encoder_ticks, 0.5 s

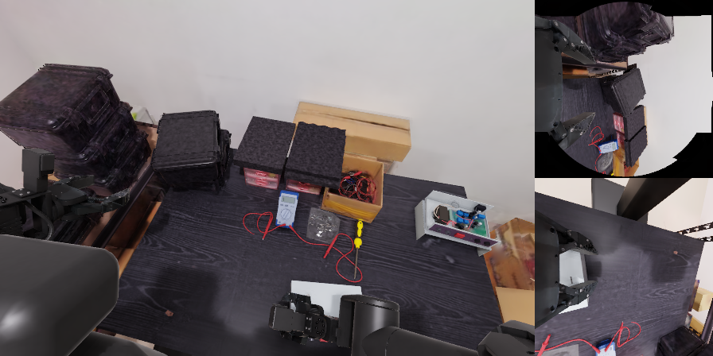R joints 26 -110 33 -133 -21 2 5, 210 -263 47, 14 45 -88, 99 2 17, 65. L joints 1 48 21 -154 130 63 83, 369 225 327, 81 -11 -58, -15 -99 -2, 108. Camera 89 -242 861, 58 13 -81, 21 -98 0
2341,797,2428,536,1806,2076,2102,65,2061,2593,2282,300,3530,2763,2990,108

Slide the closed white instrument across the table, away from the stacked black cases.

2338,695,2538,654,1935,1952,2029,64,2061,2593,2282,300,3530,2763,2990,108
